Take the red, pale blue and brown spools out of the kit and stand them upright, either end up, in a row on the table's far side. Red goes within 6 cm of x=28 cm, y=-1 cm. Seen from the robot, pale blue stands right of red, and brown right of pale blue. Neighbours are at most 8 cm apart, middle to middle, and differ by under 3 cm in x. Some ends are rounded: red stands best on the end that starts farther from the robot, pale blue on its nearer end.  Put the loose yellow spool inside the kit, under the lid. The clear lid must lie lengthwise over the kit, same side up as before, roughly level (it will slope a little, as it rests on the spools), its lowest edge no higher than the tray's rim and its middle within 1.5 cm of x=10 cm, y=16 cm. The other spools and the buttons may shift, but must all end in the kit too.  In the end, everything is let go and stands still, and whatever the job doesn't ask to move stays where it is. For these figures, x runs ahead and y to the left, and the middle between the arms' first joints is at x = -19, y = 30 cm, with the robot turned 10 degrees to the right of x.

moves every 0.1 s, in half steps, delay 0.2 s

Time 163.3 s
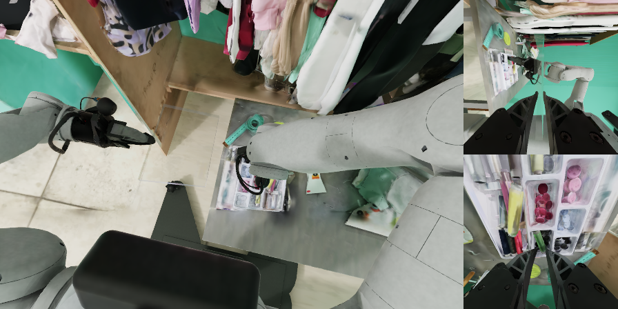C570 R527689313506596528402500519019e568562276 L460641306598507481507400499014e373591259

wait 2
R497498499
R497496499
R497478499
R498462501e497464488
R501446502516506495500e493458486
R504438502529510490500
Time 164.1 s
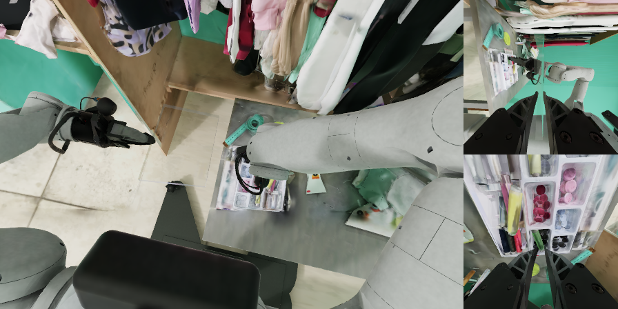C570 R526686312505596529402499519017e568560275 L460641306598507481507400499014e373591259

R498464494518504495500
R498490497
hold
hold
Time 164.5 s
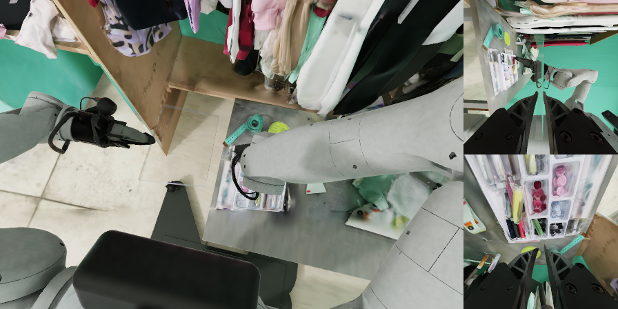C570 R526677313510591541403500523017e567555273 L460641306598507481507400499014e373591259

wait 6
R519516490e509510499
R552548466504502499500e522528500
R557560448e526536502
R529538457e516522502
R505510485
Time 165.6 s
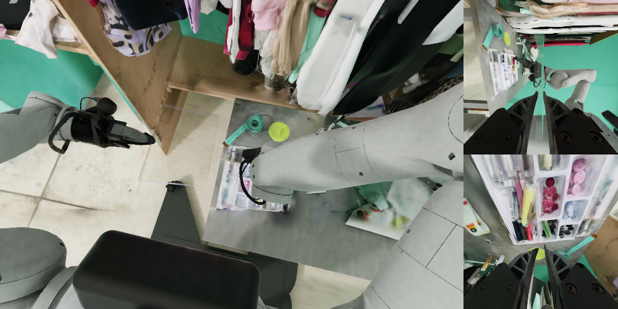C570 R533682310510589544403500524017e569557273 L460641306598507481507400499014e373591259

R497502495
R497502495
R498502497
R498502497
R498502497
R498502497
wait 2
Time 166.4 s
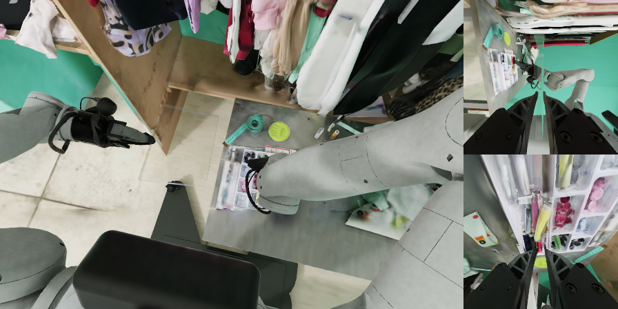C570 R535685307511590543403500524017e571559273 L460641306598507481507400499014e373591259

hold
R498502501
R499504503
R501504504
R502504506
R501504504
R502506503
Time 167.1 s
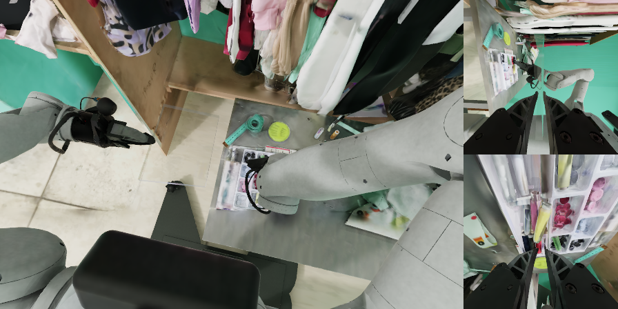C570 R535686307510590543403500524017e571560274 L460641306598507481507400499014e373591259

R502506503
R502506503
R501506502
R501506502
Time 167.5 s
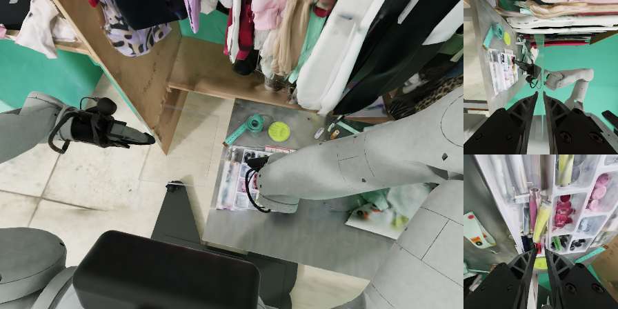C570 R535687308510590543403499524017e571560274 L460641306598507481507400499014e373591259

R502506503e486498507
R502508503e486498507
R500500500
hold
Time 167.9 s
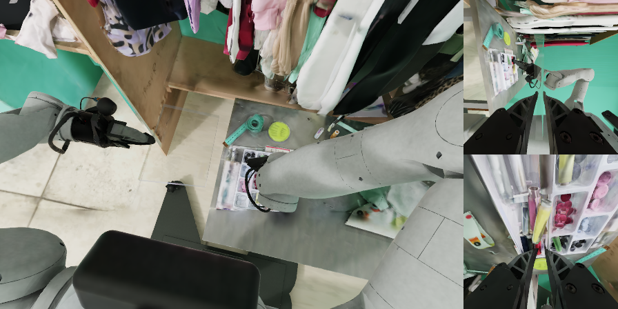C570 R535687308510590543403500524017e570560275 L460641306598507481507400499014e373591259

R500498500
R502498499
hold
R497498499
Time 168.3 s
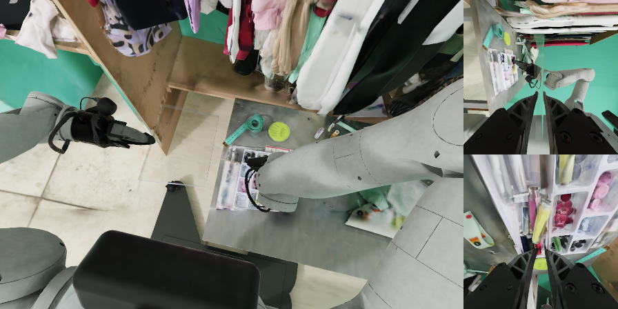C570 R535687308510590543403500524017e569560275 L460641306598507481507400499014e373591259

R496498501
hold
R499502503
R502504503
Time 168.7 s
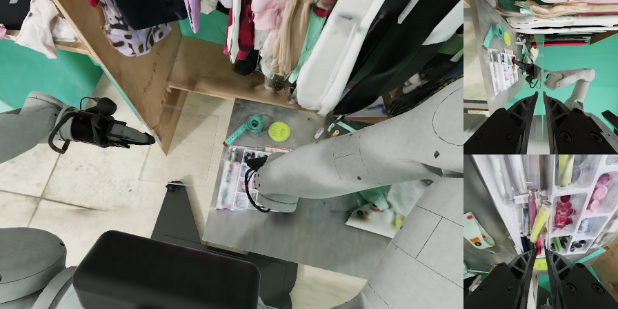C570 R535687308511590542403500524017e569560275 L460641306598507481507400499014e373591259

R504504502
R506504501
R507502500
R509502499
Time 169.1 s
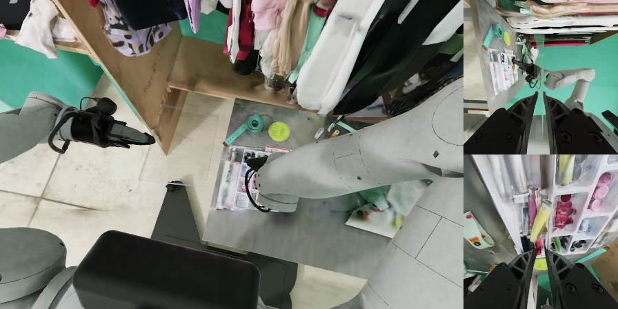C570 R535687308510590543403500524017e569560275 L460641306598507481507400499014e373591259

R506500498
R503502501e491496504
R499502503e487496506
R499500506
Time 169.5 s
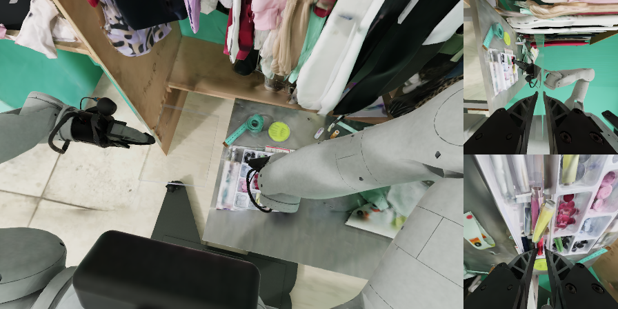C570 R535688308510590542403499524017e569560275 L460641306598507481507400499014e373591259

R500498507
R502498506
R502500506
R503504508
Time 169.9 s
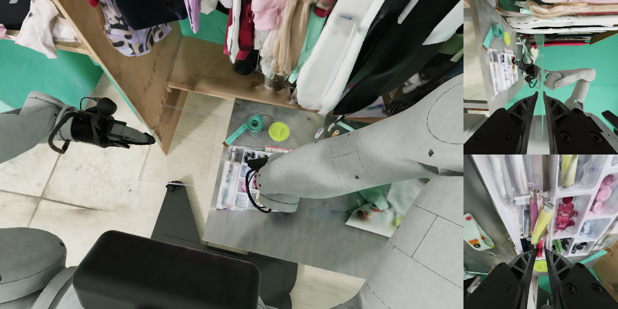C570 R535688308510590542403500524017e568559275 L460641306598507481507400499014e373591259

R502506506
R500500500
R500500500
hold
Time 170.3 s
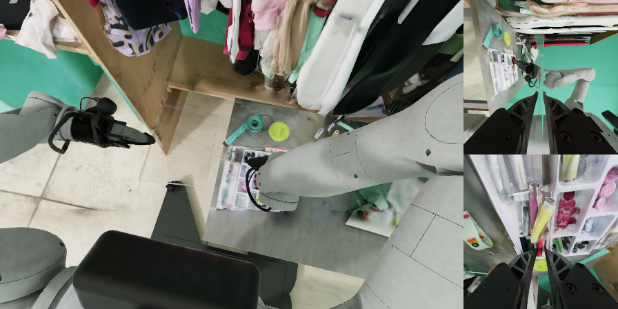C570 R535688309511590542403500524017e568560276 L460641306598507481507400499014e373591259

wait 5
R500502500
R498504501
R498504501
R500500500
hold
hold
hold
R502500499
R503500498
R503500498500500500495
R503500498499502498495
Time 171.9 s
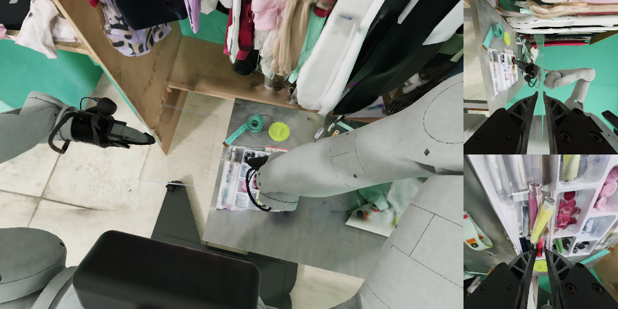C570 R535689309510590543403500524017e567560276 L460641306598507481507400499014e373591259

R502500499499502498494
R500500500500500500495
R498500501500500500495
R498500501500500500495
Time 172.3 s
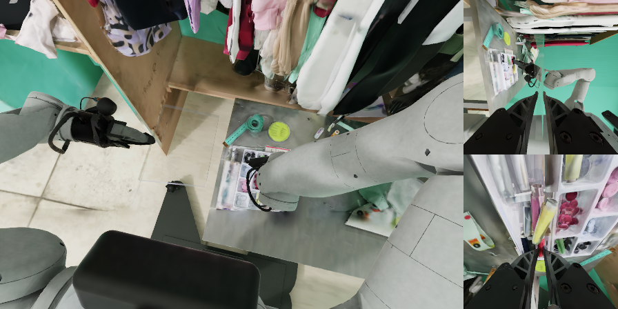C570 R536689308511590542403500525011e568560276 L460641306598507481507400499014e373591259

R498500501500500500495
R498500501500500500495
R497496499515500497507
R499490498530500495500
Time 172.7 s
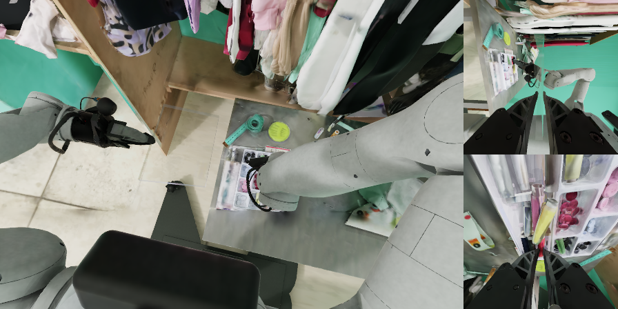C570 R536689308511590542403500525010e567560276 L460641306598507481507400499014e373591259

R498490497533498492500
R498490497533498492500
R501486509518498495500
R510482515
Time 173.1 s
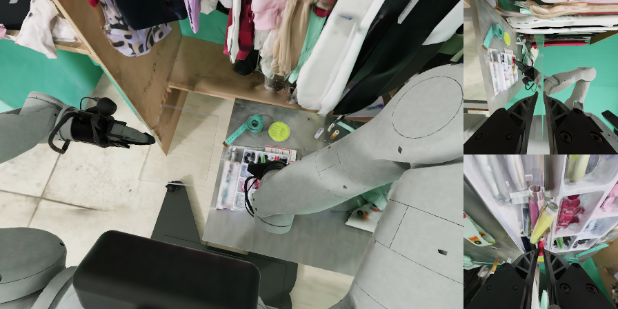C570 R536686309515579560403499525010e562563279 L460641306598507481507400499014e373591259

R513468520
R512460514
R528456517496500501500
R546452530493498500500e565446445
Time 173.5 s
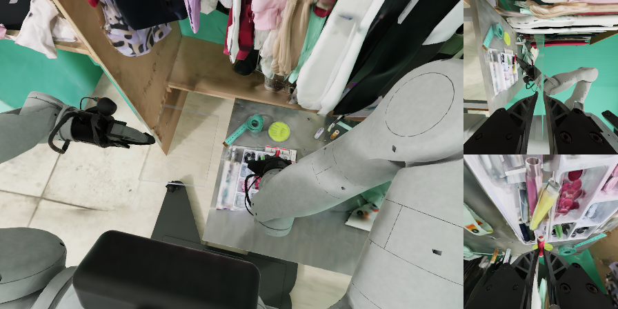C570 R536682312515576564403499524010e562560278 L460641306598507481507400499014e373591259

R560446540493500500500e566444437
R559446538491500501500
R561444541493500500500
R561444541493502500500
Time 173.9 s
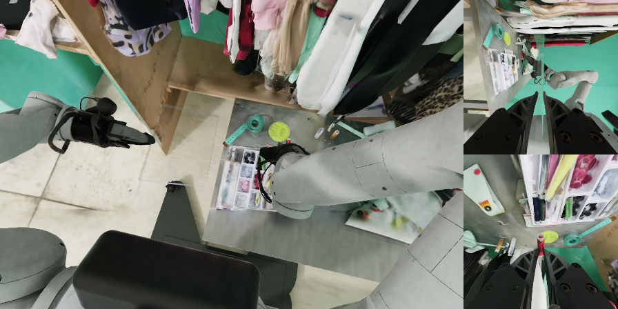C570 R544673317513580559402499522010e571551269 L460641306598507481507400499014e373591259

R539466527502540525500
R518486512513576549500
R502502496512586559500
R498504494511586560500
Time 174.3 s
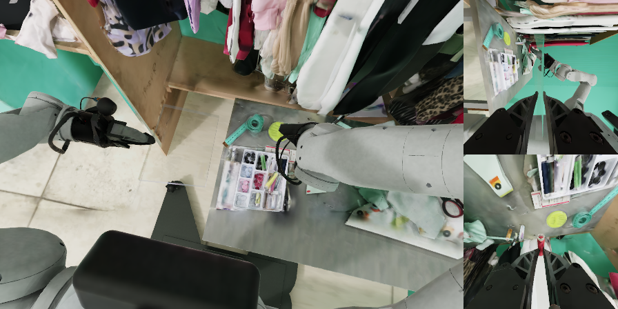C570 R553664324513582556409487540010e581546258 L460641306598507481507400499014e373591259

R495504496514586561500
R497506495514584561500
R497508492512584562500
R497506492511584560500
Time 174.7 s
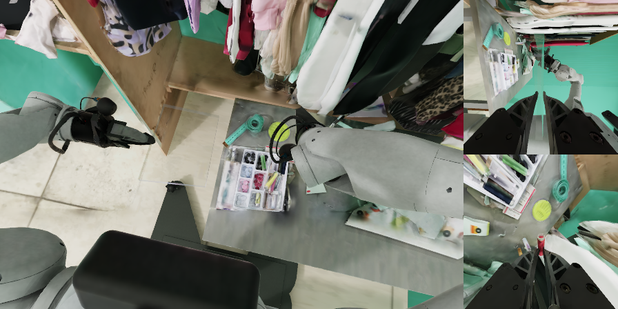C570 R553664324513581557464451579010e596562250 L460641306598507481507400499014e373591259

R496506493511586560500e517558479
R499504496512590562500
R506504494514602568500e511548481
R511506491512612573500e506528487
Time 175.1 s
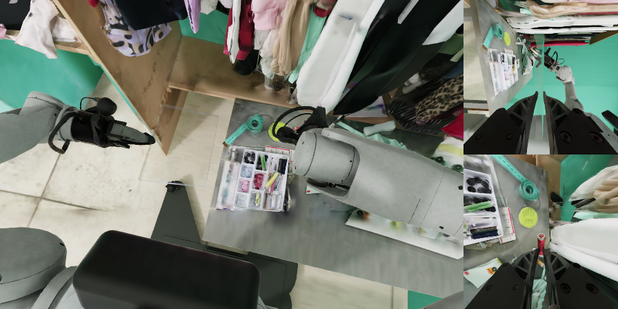C570 R551664325511581557530442576010e602578244 L460641306598507481507400499014e373591259

R513504491514622579500e503512493
R521506488512628580500
R523508485510628580500
R514508486510614573500
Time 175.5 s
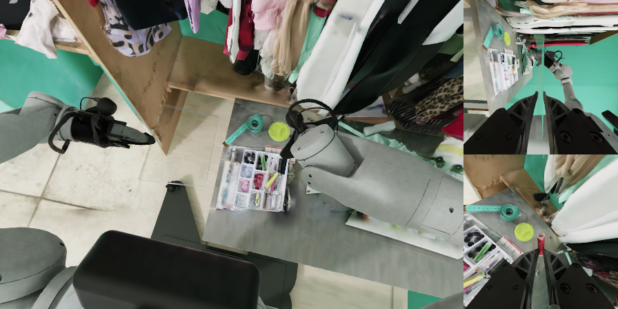C570 R550664325509581558585464537010e603582242 L460641306598507481507400499014e373591259

R506504494505558537500
R501502497501512509500
hold
hold
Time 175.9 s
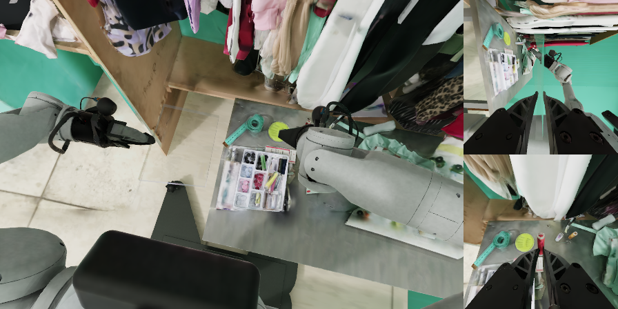C570 R552664324512582556598500478010e603584242 L460641306598507481507400499014e373591259

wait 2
R498508501e498500504
R498526508504502502500e494500513
R502546518509502503500e489498524
R510562522514502503500e487496530
R518570527519498500500e482494538
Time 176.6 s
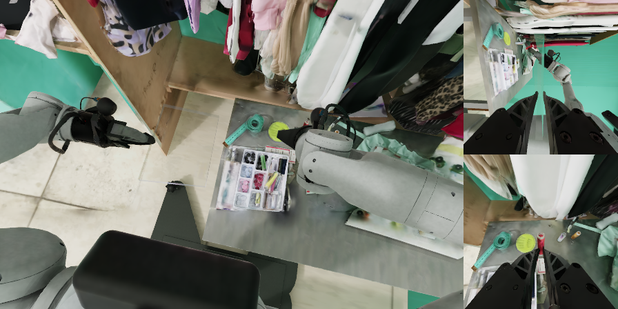C570 R552668325511581558597503478010e603584243 L460641306598507481507400499014e373591259

R525570527524492496500e478492543
R531560525527484494500e475490543
R535548520528476491500e476488540
R533532514529470490500e475488538
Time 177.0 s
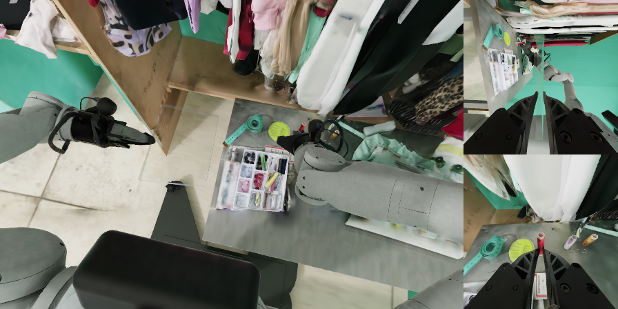C570 R554681331507570571598507483010e599583251 L460641306598507481507400499014e373591259

R529518507527468490500e475488535
R523508499521468488500e478488529
R517500496516472492500e483490521
R509498496508482494500e489492512
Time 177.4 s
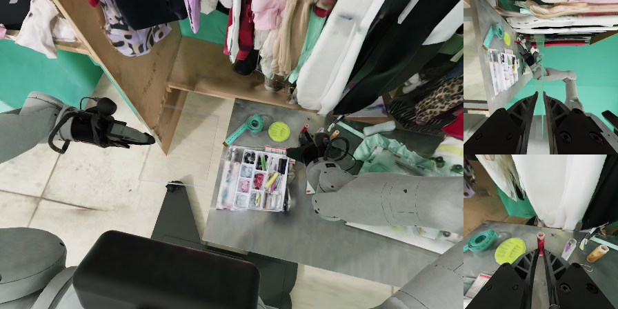C570 R558686334493554584600504506010e594581258 L460641306598507481507400499014e373591259

R507498500504494495500e496496505
R502496503
hold
hold
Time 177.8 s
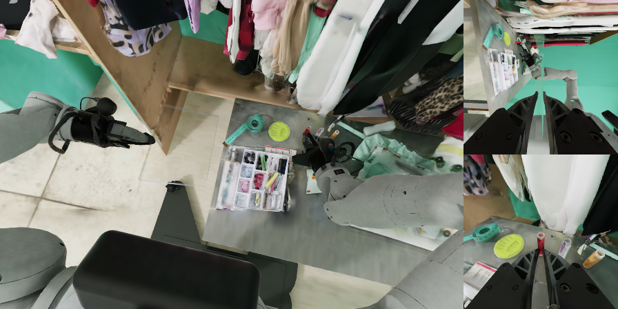C570 R560686333486550586599500516010e592579260 L460641306598507481507400499014e373591259

hold
R501500502
R500504500
R500506500
R500506500
R498506501
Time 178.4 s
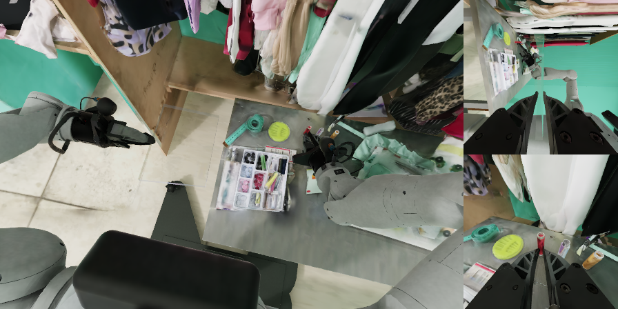C570 R560686333486549586599499516010e592580261 L460641306598507481507400499014e373591259

R497506499
R497506499e506508494
R500506500e507510493
R503508498
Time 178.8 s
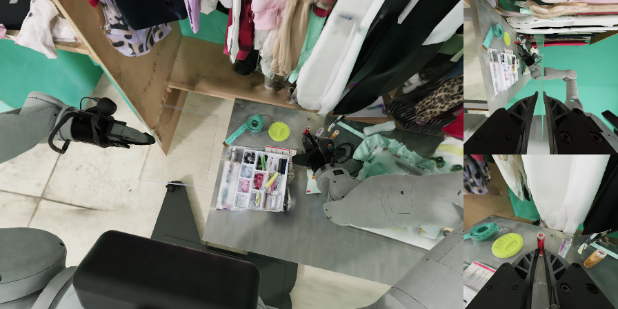C570 R560687333486549586599500516010e592581261 L460641306598507481507400499014e373591259

R502508499
R502510499
R501510497
R499508498
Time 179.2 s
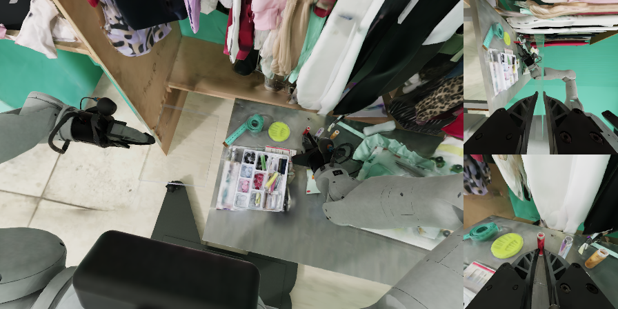C570 R560688333486549586599500516010e592582260 L460641306598507481507400499014e373591259

R499510498
R500500500
R500500500500500500500
hold
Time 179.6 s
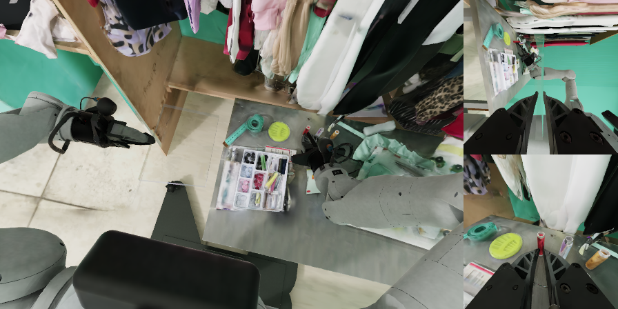C570 R560689334486548586599499516010e592583260 L460641306598507481507400499014e373591259

hold
R500500500500500500514
R500500500500500500512
R500500500500500500508
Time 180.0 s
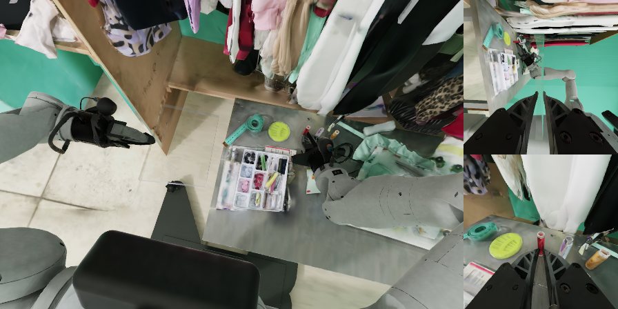C570 R560689334486548586599499516012e592583260 L460641306598507481507400499014e373591259

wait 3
R501498497
R501496494
R504484481
R506470470
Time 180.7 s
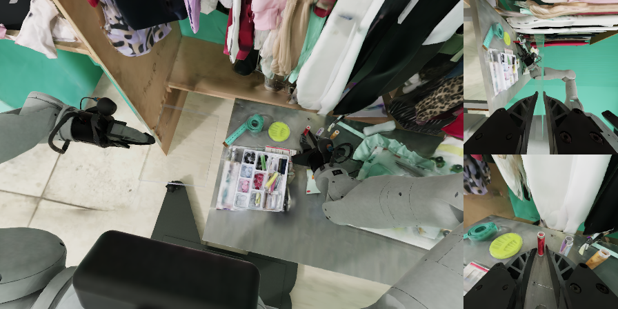C570 R560689334486548586599499516022e593582260 L460641306598507481507400499014e373591259

R509442456
R510418446
R513408443500500500540e542426408
R516410441500500500540e539428393
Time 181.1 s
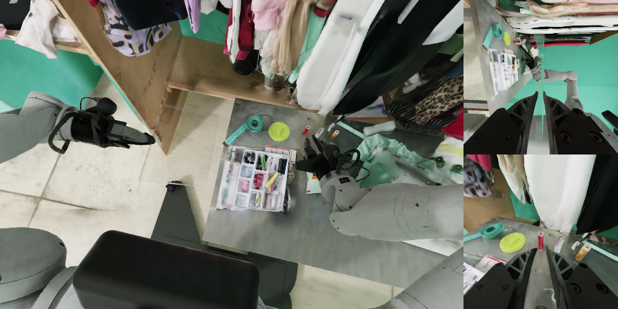C570 R561680326486548586599499516022e596575254 L460641306598507481507400499014e373591259

R511442466501502502540
R502478492500502500528
R500498500500500500516
R500500500500500500505
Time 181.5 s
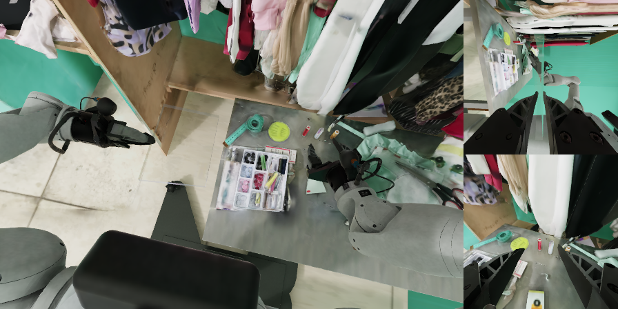C570 R564667317486548587599499516072e601564240 L460641306598507481507400499014e373591259

hold
hold
L508510502e503512505
L532534505499498496490e512536518
L567568504498496489490e526564536
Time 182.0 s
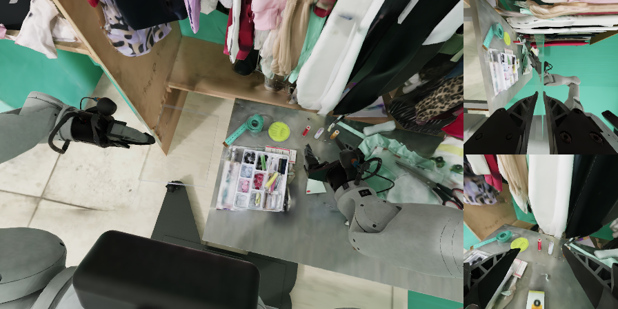C570 R564667317486548587599499516082e601564240 L460642307598507481507400499014e373592259

L602594498496496486490e543586551
L631608488495498489490e561594563
L649612476497502495490e576590568
L651606463498506501490e585578566
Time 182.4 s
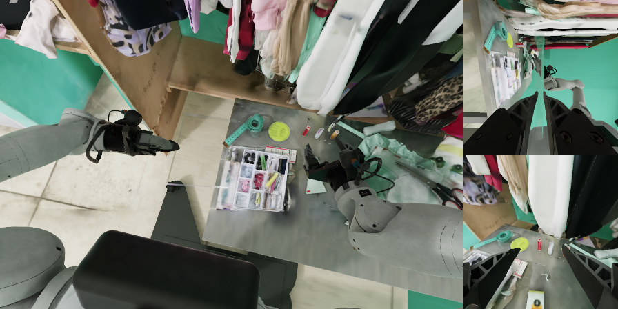C570 R564667317486548587599499516082e601564240 L475657307599501485501400500014e379604266

L636588459499508503490e585562559
L609570462503508505490e572544548
L569542474503506505490e548524529
L528514488e520508513
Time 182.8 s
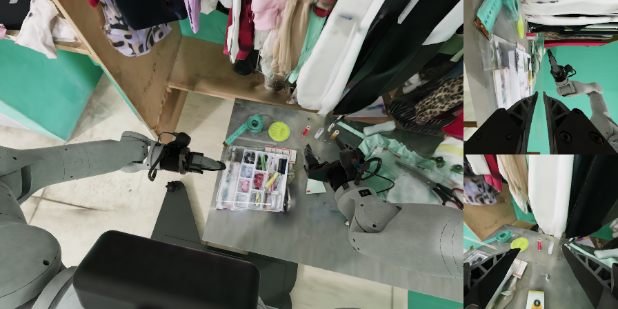C570 R564667317486548587599499516082e601564240 L502678301598502483502400500014e394618278

L504504499
hold
hold
hold
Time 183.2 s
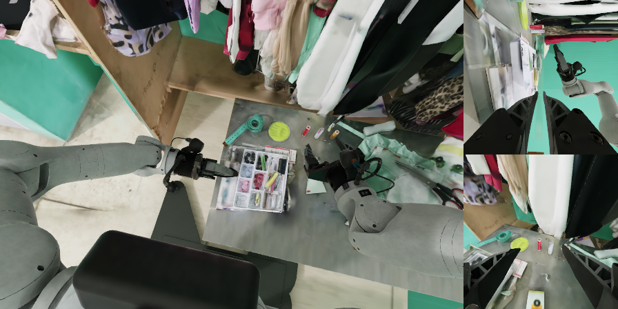C570 R564667317486548587599499516082e601564240 L508681298598504481504400499014e399621281

L503508501
L503516501
L503512498503500515514
L502502496504500528512
L503494501506500532518
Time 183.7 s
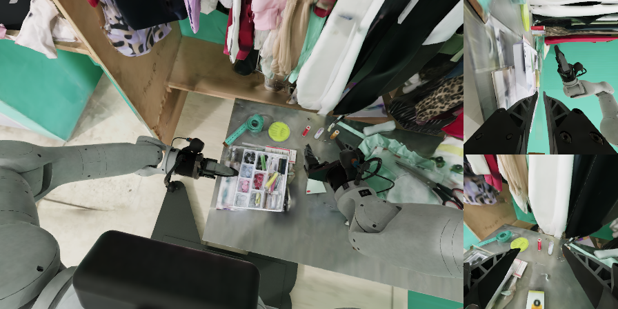C570 R564667317486548587599499516082e601564240 L509683298598506481506400499015e399621281

L504496502508500533510
L503502501505500518505
L499506503
L492512503
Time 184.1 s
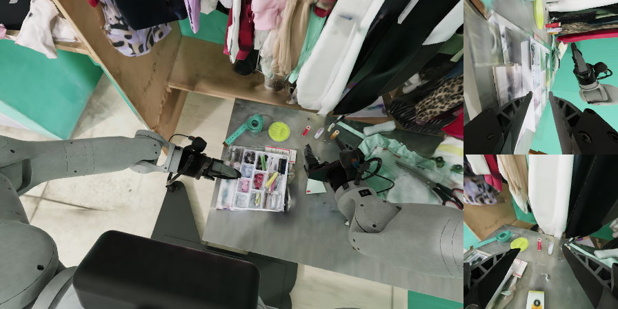C570 R564667317486548587599499516082e601564240 L510685298594529482528404495034e394615281

L487508499
L481504500
L475504502
L478504503
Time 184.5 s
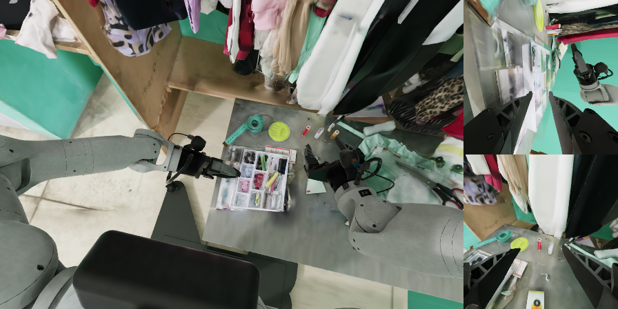C570 R564667317486548587599499516082e601564240 L508685299594529482528404494034e394614281

L487510502501500502474
L493516500501500502473
L494514499498500501485
L504506495
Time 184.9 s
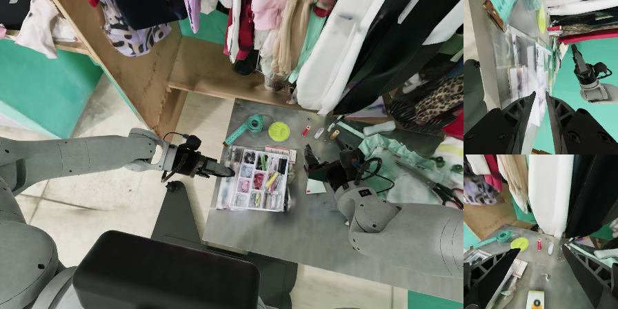C570 R564667317486548587599499516082e601564240 L505686299594529482529404494015e393613280

L508502494
L513502494
L511502495
L511500495
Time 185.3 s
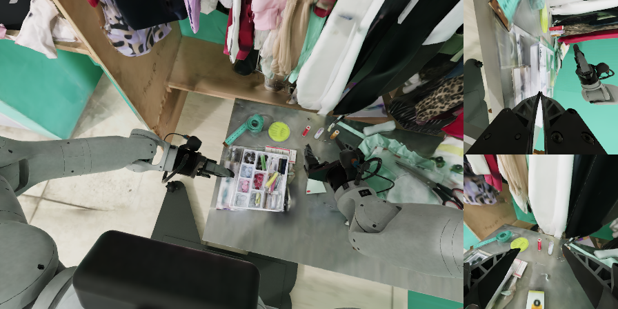C570 R564667317486548587599499516082e601564240 L506687299594530482529404495006e394614281

L508500497
L508500497
L508500497
L508500497
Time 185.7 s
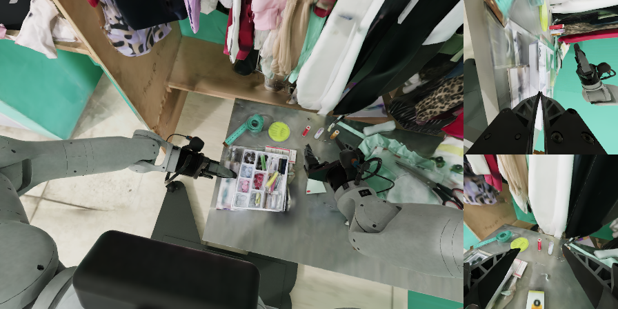C570 R564667317486548587599499516082e601564240 L507688299594530482529404495006e394615281

L508498497
L509498496
L509496496
L507496496
